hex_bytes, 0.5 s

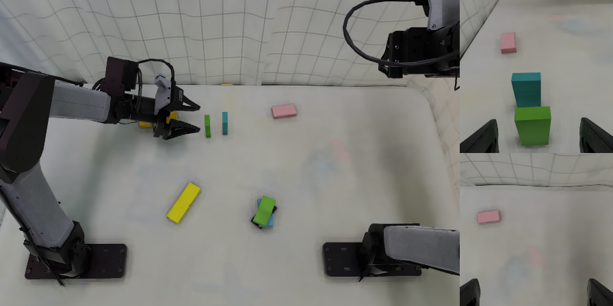R 305 422 372, -3 87 49, 100 1 3, 77. L -73 655 406, 93 35 4, 4 1 -100, 58. Camera 738, 2 90 43, 100 -2 0

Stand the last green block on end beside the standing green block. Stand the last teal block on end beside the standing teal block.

7EE5248CD82383D7C039F8B59B38439B077C6E2683
